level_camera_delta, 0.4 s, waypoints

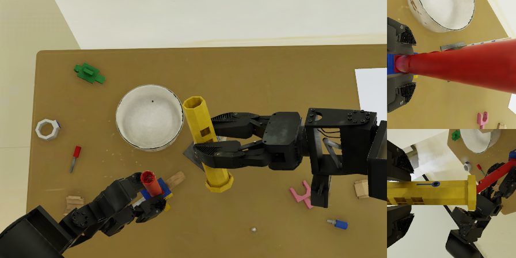R 19 783 201, -90 41 12, -33 -50 -80, 35. L -89 1079 158, 58 70 42, 58 1 -81, 27. Camera 1156, 0 96 27, 100 0 0

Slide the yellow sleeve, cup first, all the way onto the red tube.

R427482469543488525465 L500500500500500500473
